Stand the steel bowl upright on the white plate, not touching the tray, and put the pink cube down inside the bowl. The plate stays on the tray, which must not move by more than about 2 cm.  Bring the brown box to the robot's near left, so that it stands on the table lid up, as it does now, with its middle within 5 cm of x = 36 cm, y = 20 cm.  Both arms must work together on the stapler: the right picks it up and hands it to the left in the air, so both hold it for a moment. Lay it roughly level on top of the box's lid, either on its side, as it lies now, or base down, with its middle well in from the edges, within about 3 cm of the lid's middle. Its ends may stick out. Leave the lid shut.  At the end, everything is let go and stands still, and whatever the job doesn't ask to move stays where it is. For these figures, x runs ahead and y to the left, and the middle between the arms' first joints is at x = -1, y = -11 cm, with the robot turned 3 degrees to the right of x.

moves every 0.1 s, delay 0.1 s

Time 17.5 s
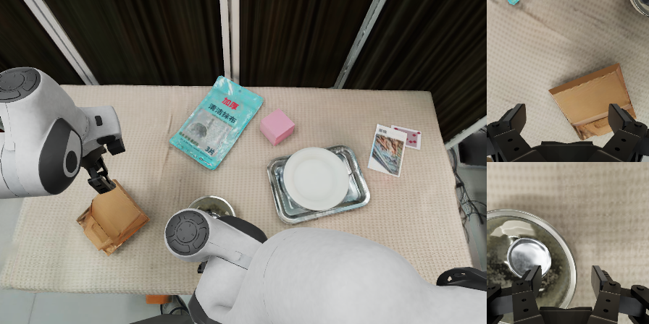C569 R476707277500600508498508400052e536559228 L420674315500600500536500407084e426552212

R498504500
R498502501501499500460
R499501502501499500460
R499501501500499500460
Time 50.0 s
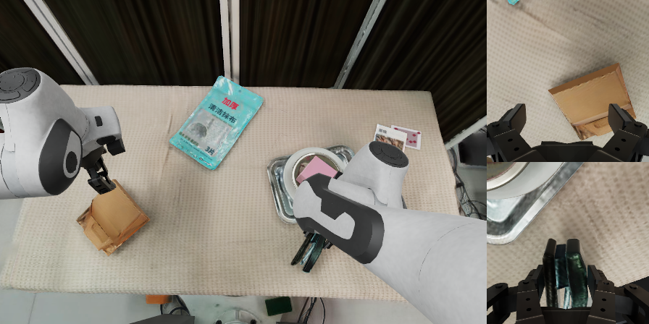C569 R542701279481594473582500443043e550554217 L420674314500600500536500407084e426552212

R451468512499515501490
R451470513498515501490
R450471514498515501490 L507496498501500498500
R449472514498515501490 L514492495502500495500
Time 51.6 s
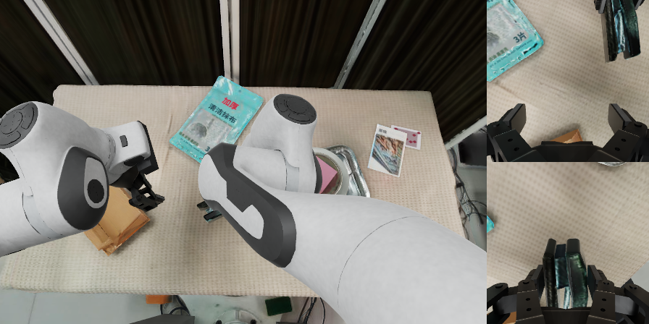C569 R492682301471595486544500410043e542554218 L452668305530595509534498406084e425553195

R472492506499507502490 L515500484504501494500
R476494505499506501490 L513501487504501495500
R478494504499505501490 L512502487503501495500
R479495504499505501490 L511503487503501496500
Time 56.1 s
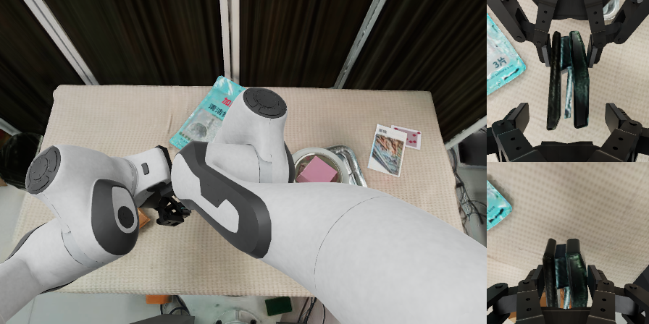C569 R479680305468594489532500405043e541556223 L465678300540591514534500406078e422552200

L505510502500499500500
L505507503
L505507503
L505508503
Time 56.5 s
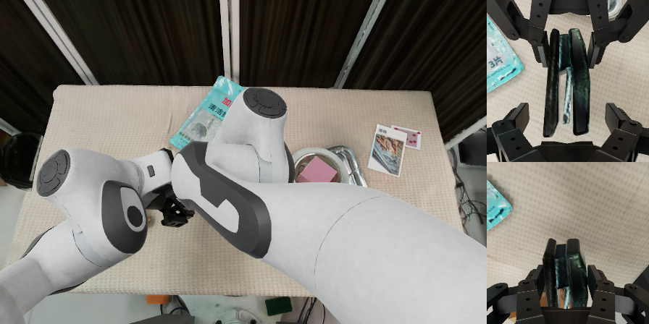C569 R479680305468594489533500405043e541556223 L466680300540591514535500406078e423552203

L504507502
L502505502
L501502502
L501500502500499500460
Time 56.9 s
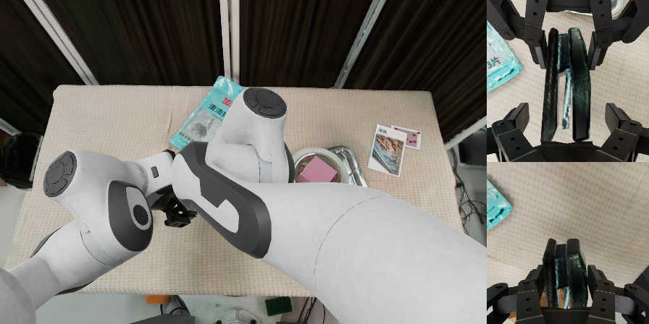C569 R479680305468594489533500406043e541556223 L467682300540591514535499406078e424552205

L501499502501499500460
L501499501501499500460
L501499501500499500460
L500500500500500500460
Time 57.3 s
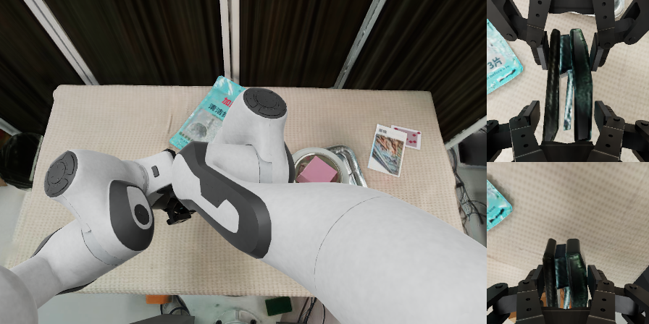C569 R479680305468594489533500405043e541556223 L467682301539591515535500406048e424552206

L499500500500500500460
L499500500500499500460
L499500500500499500460
L499500500500499500460
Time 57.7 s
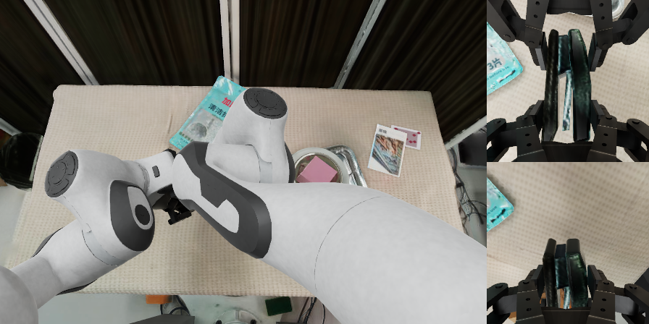C569 R479680305468594489533501406043e541556223 L467682301539591515535500406046e424552206

hold
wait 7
R499500499499501500532
R499500499499501500532
R499500499499501500532
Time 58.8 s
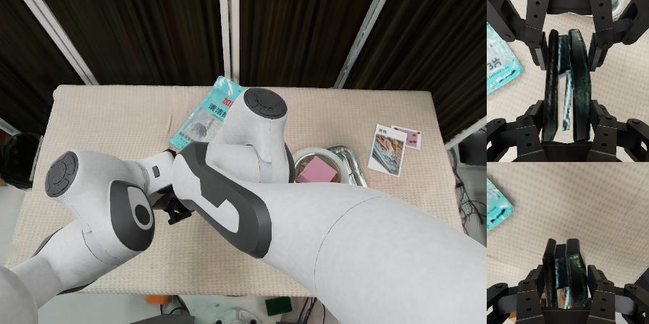C569 R479680305468594489532500405047e541556223 L467682301539591515536500407046e424552206

R500500500500499500524
R500500501500498500514 L503498498
R500500501501498500505 L504498498
L504498498
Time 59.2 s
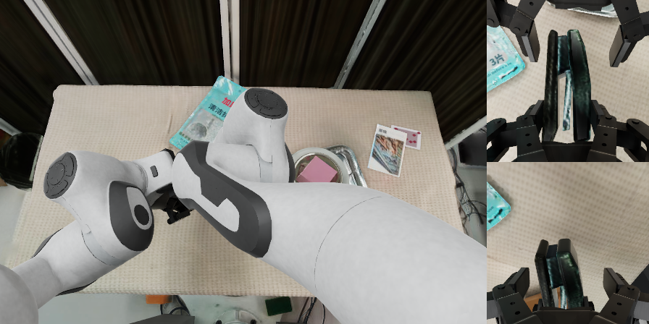C569 R479680305467594489531499405075e541556223 L466682301539591516537500407046e424552206

L503498498
L503498499
L502498499
L501498499
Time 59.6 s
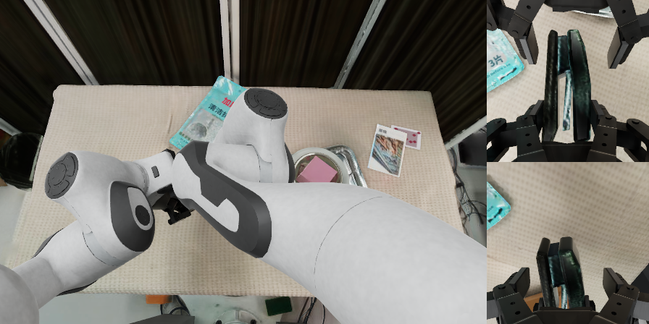C569 R479680304467594489532499405075e541556223 L466682301539591516537500407046e424552206

L501498499
L501498499
R505488503 L501498500
R509476504
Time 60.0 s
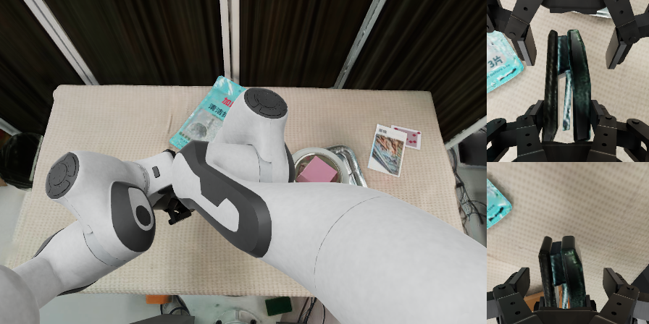C569 R479680305467594489533500406075e541556222 L467682301539591516536500407046e424552206

R519467507 L490497499500502500490
R528461509 L480496498
R532462509 L472495498
R536469509499501499507 L459498497500502500490
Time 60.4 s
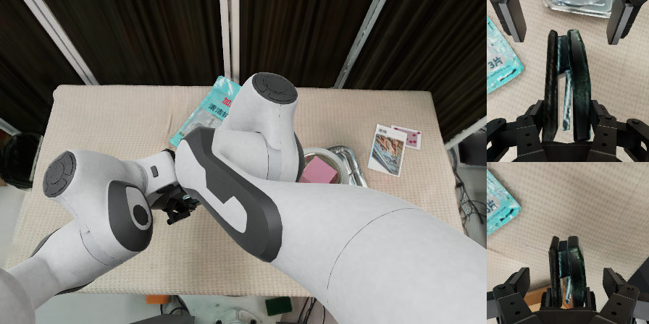C569 R483672307467594489533501406075e542555218 L465681301539591515535500406046e424552205

R538476509499501499507 L452501495
R539482509499500499505 L447504493500503500490
R531488507 L457504493
R527491506 L458505493499503500490
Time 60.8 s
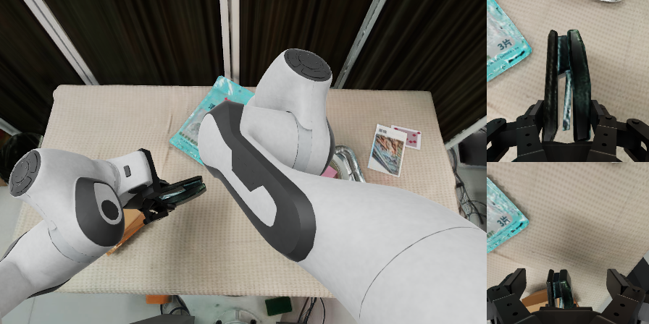C569 R495663311468594490532501405082e543553213 L451682300540591514533500406046e421552202

R524491505 L457506493499503500490
R524491505 L452508493499503500490
R520492503 L460507494
R514495501 L459509495500503501490
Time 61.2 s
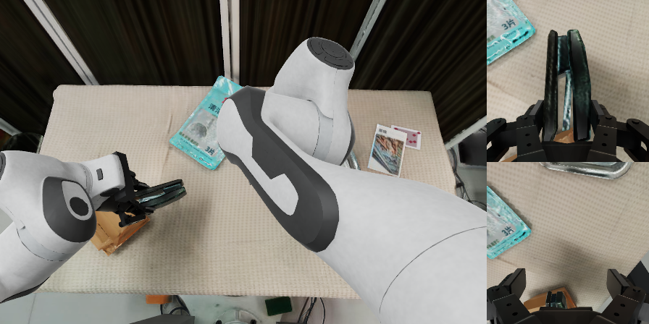C569 R500661313468594490532501405083e544553213 L441683299541590513532500405046e420552201

R508497499 L458510494500503501490
R504498498 L452513494499504501490
R503499498 L459512495498503501490
R503499498 L457514496498503501490
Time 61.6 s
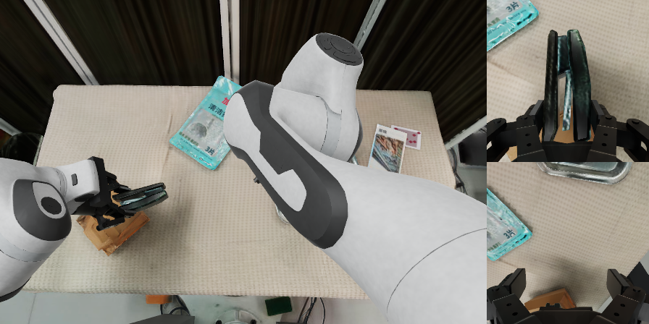C569 R502661314468594490532501405083e544553212 L430684298541590514529501404046e419552201

R503499499 L458515498498503501490
R503499499 L458515499498503501490
R502499500 L460515500498503501490
L467513500497502501490
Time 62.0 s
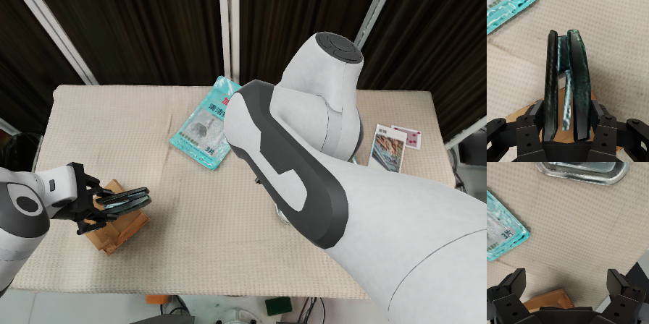C569 R502660313468594489533500406083e544553212 L420687297541590514527502404046e418552204

L472513500497502501490
L476513500497502501490
L478513500497502501490
L480513499497502501490
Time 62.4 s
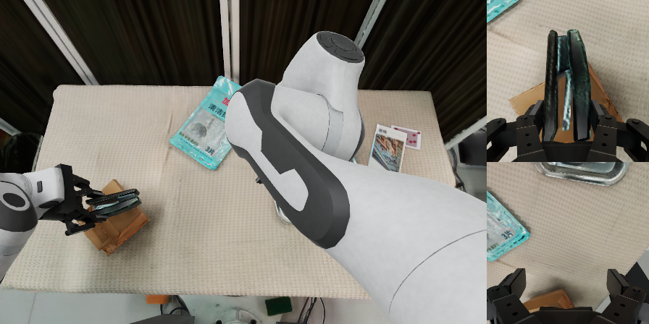C569 R503660313468594489533500406083e544553212 L414689297541590513526502404046e417552207

L481512499
L482512499
L482511500
L483510500
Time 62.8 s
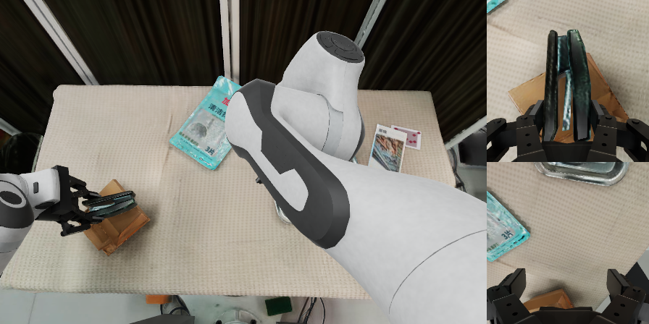C569 R503660313468594489533500406083e544553212 L411691296541590512525501403046e417552211

L485509500
L488507500
L490506500
L491506501
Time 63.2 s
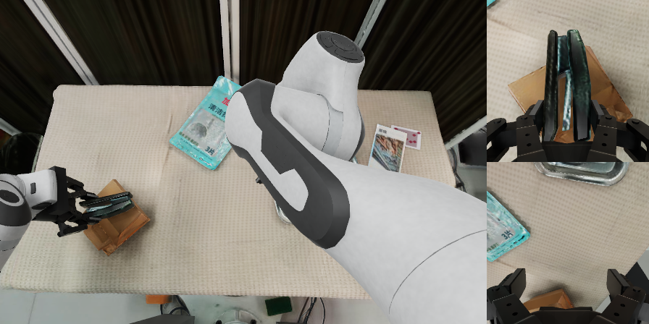C569 R503660313468594489533500406083e544553212 L409692296541591511525501403046e417552212

L491505501
L491505500
L493505500
L495504500
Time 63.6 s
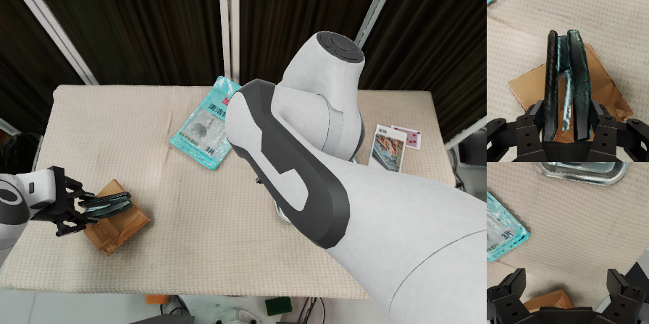C569 R503660313468594489533500406083e544553212 L408692296541591511525500403046e417552214

L498503501
hold
hold
L502499500
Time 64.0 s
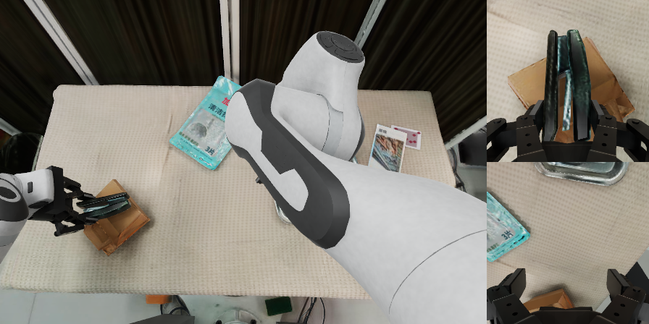C569 R503660313468594489533500405083e544553212 L407693296541591510525499403046e417553216

L502498500
L502498500
L502498500
L502498500
L502498500
L502498500
L502498500
L502498500
L502499500
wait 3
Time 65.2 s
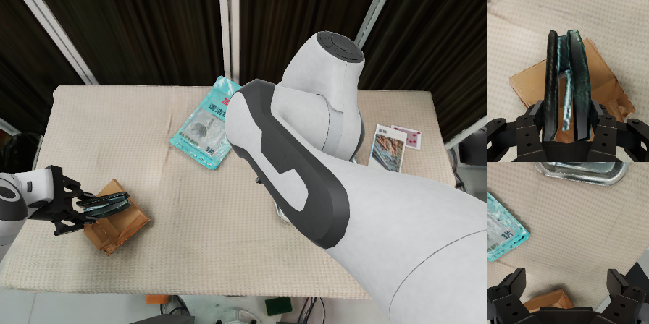C569 R503660313468594489533500406083e544553212 L407693297541591510525500403046e417553216

L501501499
L501507501
L501514504
L501518504
L498522503
L495520503
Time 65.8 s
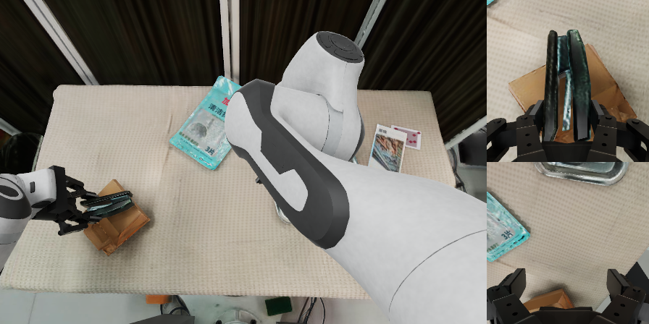C569 R503660313468594489533500406083e544553212 L409694297543590511525500403046e417553217

L492516504500501503490
L490511505500501503490
L490508506500501504490
L490507506500501504529
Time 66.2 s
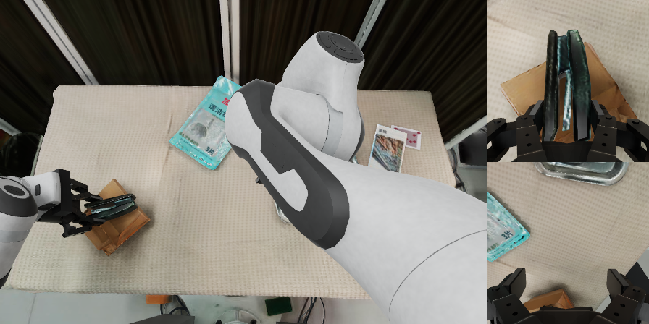C569 R503660313468594489533500406083e544553212 L410697296544589510525499403045e418553221

L490507506500501503529
L492507504500501503529
L494506502500500502521
L497506500499500501513
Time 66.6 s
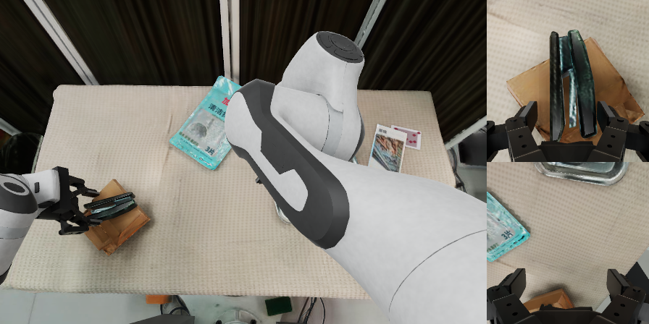C569 R503660313468594489533500406083e544553212 L408697298542590511524500403066e418553222

L499504498499500501505
L500502499
hold
hold
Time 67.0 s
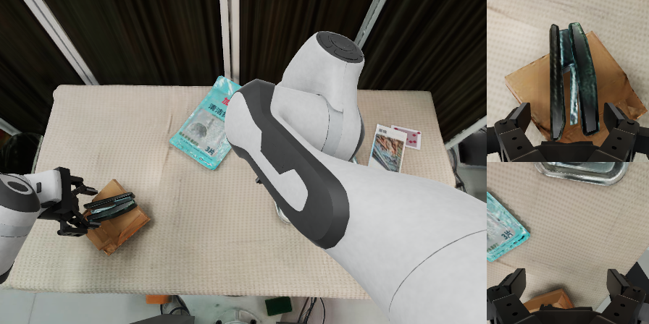C569 R503660313468594489533500406083e544553212 L407699298541591510524500403075e418554224

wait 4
L497491499
L494483498
L489469496
L485458494
L485442492500499497506
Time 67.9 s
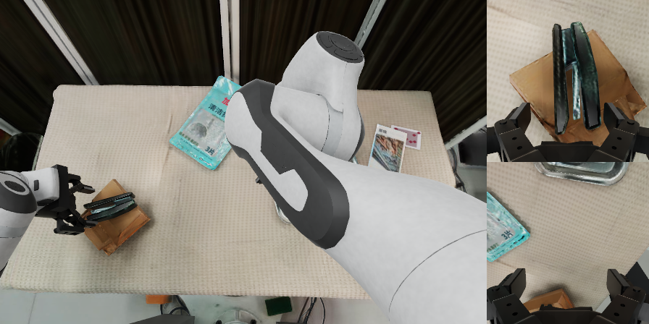C569 R503660313468594489533500406083e544553212 L405696299539592509523500403075e417553220

L486432490500498497506
L489434490500498497507
L492440489
L497460489
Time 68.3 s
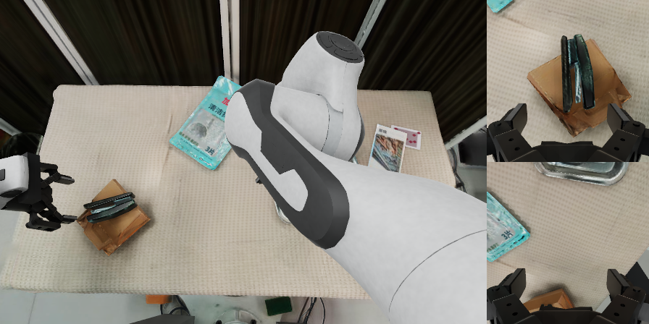C569 R503660313468594489533500406083e544553212 L400677299540591511524502403084e416553204

L500478489
L501491489
L501498489496500500500
L500499492
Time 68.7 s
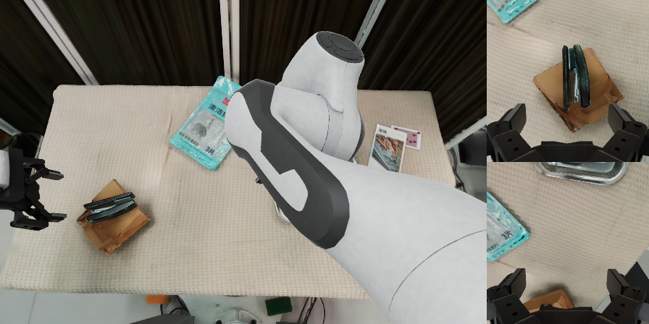C569 R503660313468594489533500406083e544553212 L400672298541590512524502403084e417553197

L500499495
L500499497
L500498499
hold
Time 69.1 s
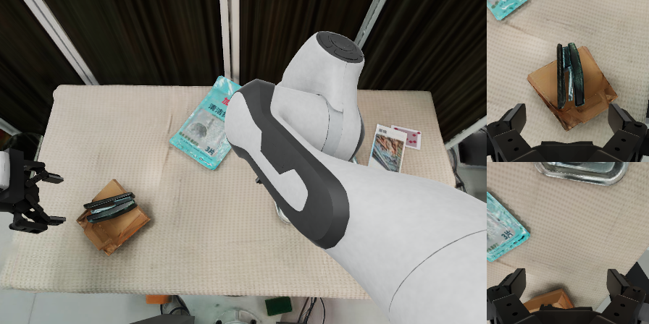C569 R503660313468594489533500406083e544553212 L400672296541591510524499403084e417553197

hold
hold
hold
hold
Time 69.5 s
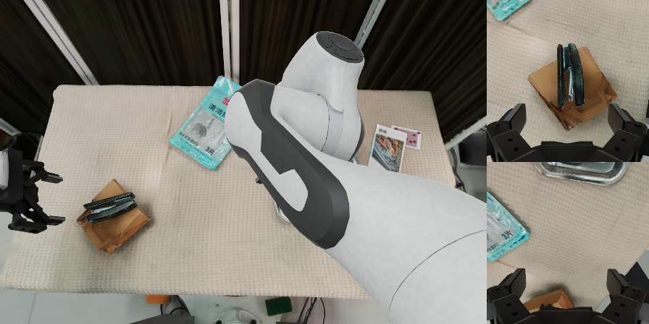C569 R503660313468594489533500406083e544553212 L400671296541591510524500403084e417553197

hold
hold
hold
hold
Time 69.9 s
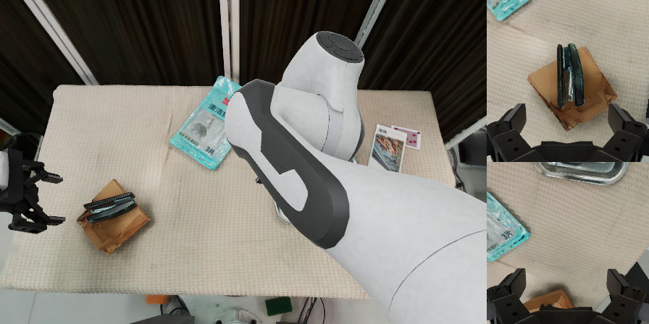C569 R503660313468594489533500406083e544553212 L400671296541591510524499403084e417553197

hold
hold
hold
hold
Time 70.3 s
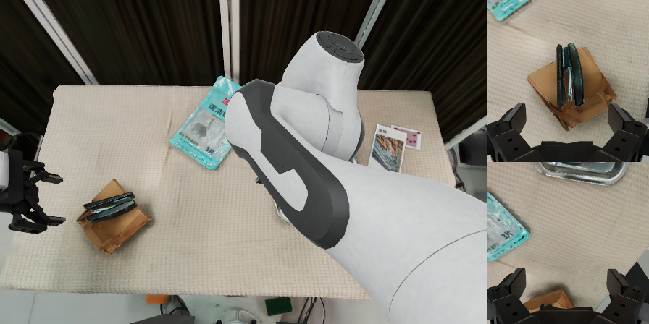C569 R503660313468594489533500406083e544553212 L400671296541591510524499403084e417553197

hold
hold
hold
hold
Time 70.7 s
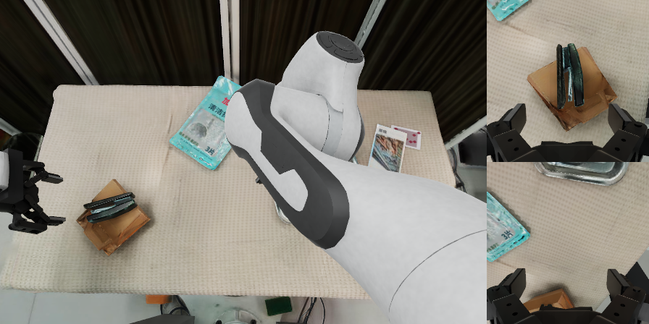C569 R503660313468594489533500406083e544553212 L400671296541591510524499403084e417553197

done
